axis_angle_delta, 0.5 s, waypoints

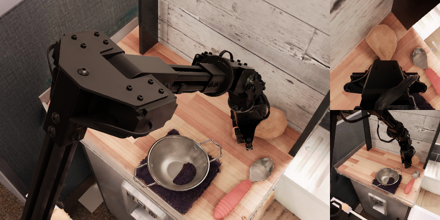R 373 -53 16, 13 -14 -98, -66 -76 2, 17. Camera 42 -173 619, 39 35 -85, 66 -75 0

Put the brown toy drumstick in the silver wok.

position: -9.0 5.3 8.0; rotation: 0.63 0.50 -0.59 31.6; gripper: 0.0
